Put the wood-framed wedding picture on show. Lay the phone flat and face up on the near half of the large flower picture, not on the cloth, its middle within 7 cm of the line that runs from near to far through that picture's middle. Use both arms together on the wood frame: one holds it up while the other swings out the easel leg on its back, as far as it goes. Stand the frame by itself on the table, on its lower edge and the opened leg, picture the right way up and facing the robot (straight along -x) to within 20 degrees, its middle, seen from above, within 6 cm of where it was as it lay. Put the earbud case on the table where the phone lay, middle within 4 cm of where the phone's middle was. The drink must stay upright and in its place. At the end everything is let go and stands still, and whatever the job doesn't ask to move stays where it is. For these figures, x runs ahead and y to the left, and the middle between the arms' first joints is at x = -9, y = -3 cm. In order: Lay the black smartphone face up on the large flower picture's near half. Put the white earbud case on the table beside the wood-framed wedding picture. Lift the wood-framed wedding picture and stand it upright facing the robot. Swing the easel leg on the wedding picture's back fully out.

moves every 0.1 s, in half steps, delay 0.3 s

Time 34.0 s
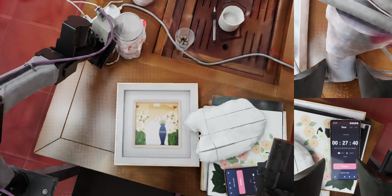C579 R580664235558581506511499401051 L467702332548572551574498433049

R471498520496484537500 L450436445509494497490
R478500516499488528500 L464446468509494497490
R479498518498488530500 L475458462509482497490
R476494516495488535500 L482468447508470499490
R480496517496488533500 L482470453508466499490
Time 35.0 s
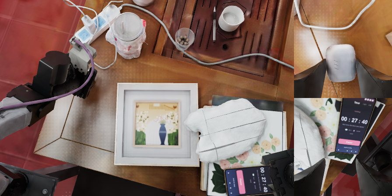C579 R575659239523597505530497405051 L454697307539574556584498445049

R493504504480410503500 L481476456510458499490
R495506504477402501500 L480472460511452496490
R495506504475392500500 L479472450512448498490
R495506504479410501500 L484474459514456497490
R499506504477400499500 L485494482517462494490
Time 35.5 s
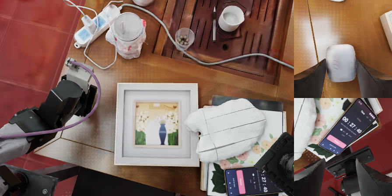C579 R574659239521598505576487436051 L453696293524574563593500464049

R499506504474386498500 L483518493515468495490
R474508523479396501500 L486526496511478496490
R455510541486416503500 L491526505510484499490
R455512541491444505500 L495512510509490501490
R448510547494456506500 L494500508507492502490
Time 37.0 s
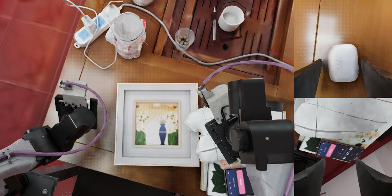C579 R556658257512598512584483552051 L451702285508570571599501488066

R437512551499464511500 L515466512
R433514552497462509500 L523436520504500492500
R430514555497460509500 L527406523505500490500
R436514549497464509500 L530404528510500486500
R433518546495462510500 L509420533499498484500
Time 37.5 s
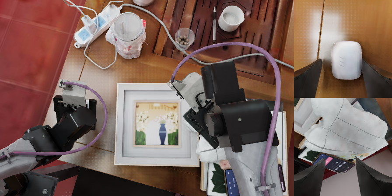C579 R546658267507599516571484569051 L449702284504573569599505488066

R429520551495458510500 L475442534482494491500
R434520543494462508500 L476454529480496490500
R435536539492462507500 L486450532480500485500
R434546541491460505500 L480452530477502487500
R437548538491462503500 L482452529478502486500
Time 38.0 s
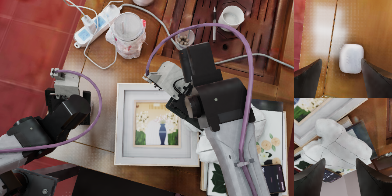C579 R535658278500598518554485583051 L445692287500577564600505493066

R435558539490462501500 L485456530478502486500
R436564542492462501500 L480462528475502489500
R436566542492462501500 L476464529475502489500
R436572542492462501500 L477464531475502489500
R436576542491460499500 L475462532475502489500
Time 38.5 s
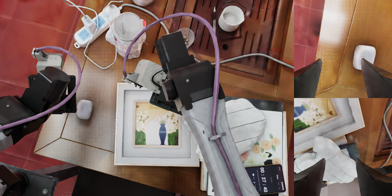C579 R526665286498599514534487593051 L437686290498587549600503499066

R437574540491462499500 L475464532477502489500
R441580537489466499500 L473464532479502488500
R448580532487474500500 L477466531481504487500
R454576526487480500500 L481470532484504489500
R459570516487484500500 L486474528488504489500
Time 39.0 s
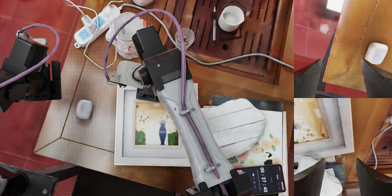C579 R516676295499599511513490599051 L428682293496595529600503504066

R466554505488488502500 L493478523492504490500
R474538498491490503500 L489478525492502490500
R479528494493494504500 L487476523492502490500
R483524493493494504500 L485478526492500490500
R482524491493496504500 L489478523495502491500
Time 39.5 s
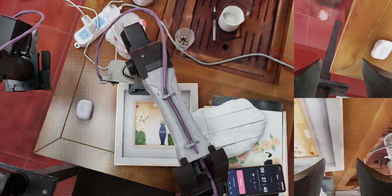C579 R511686301500600507503493600051 L423679296496599516600503506066

R482524489491496505500 L491480524495502491500
R484524489491496503500 L491480522495500491500
R484524491492496503500 L491482522495500491500
R488518496494498502500 L492484520497500491500
R494508496 L496486520499502492500
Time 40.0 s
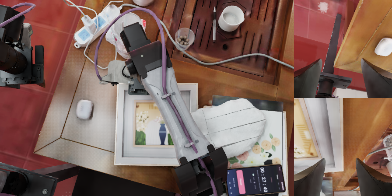C579 R510686301499600507502493600051 L419676297496600509600503507066

L501486516501502491500
L503488516503502491500
L503488514503502491500
L503488514503500491500
L503488514503500491500
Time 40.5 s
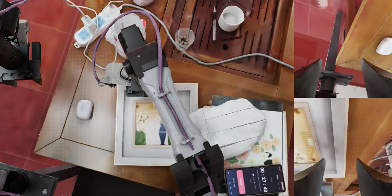C579 R508689301498600504500496600051 L417676299496600505600504508066

L504492511502500493500
L504496505
hold
hold
hold
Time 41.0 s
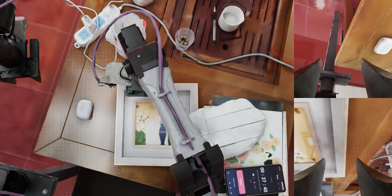C579 R508689301498600504500496600051 L417674300499600506600501508066

hold
hold
R499520498495500497500
R499536496490500495500
R498546494487500494500
R498544494491500497500
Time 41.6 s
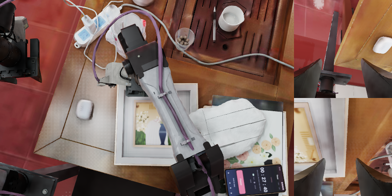C579 R508689301498600504500496600051 L417674300500600506600499508066

R497532499
R496520499
R498518494
R501524489
R501528489
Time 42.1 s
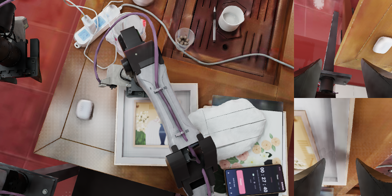C579 R508696300500600498500502600051 L417674300500600506600499508066

R499526492
R501528489
R501526489
R502522487
R501516489
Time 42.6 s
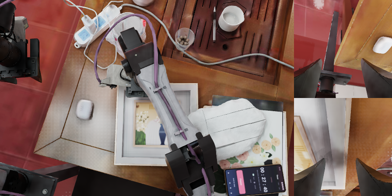C579 R508698301500600499500501600051 L417674300500600506600499508066

R501516489
R501514489
R501514489
R501512489
R499508492
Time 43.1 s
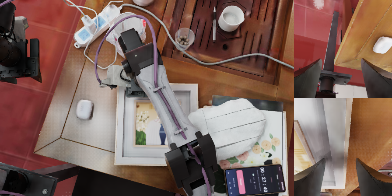C579 R508699301500600499500501600051 L417674300500600506600499508066

R498504494
R498504494
R498504494498500501460
R498504494498500501460
R499504498500500500468
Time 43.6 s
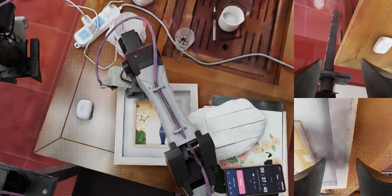C579 R508701300501600498500502600051 L417674300500600506600499508066

R502504493497500499476
R500506494496500499476
R500504494498500501476
R501504496
R502506493
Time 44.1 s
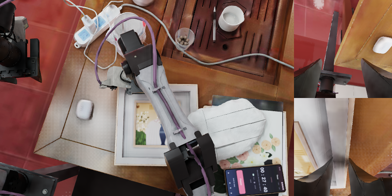C579 R508701300501600498500502600025 L417674300500600506600499508066

R485496488496504499490
R470488480496510499490
R454488477498512501490
R444490472501514502490
R440490472501516504490
R440492467502518506490
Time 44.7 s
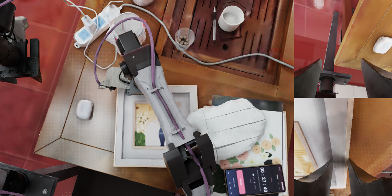C579 R507700299502600497501503600025 L417674300500600506600499508066

R444482472506516504490
R447474474508514506490
R452456482515510506490
R455440492521508506490
R465424501527506506490
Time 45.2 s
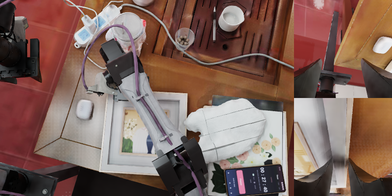C579 R499700294504600498506502600025 L417674300500600506600499508066

R472408510532504506490
R480392515537502504490
R484376520546502504490
R486358522556502502490
R490344520562502502490
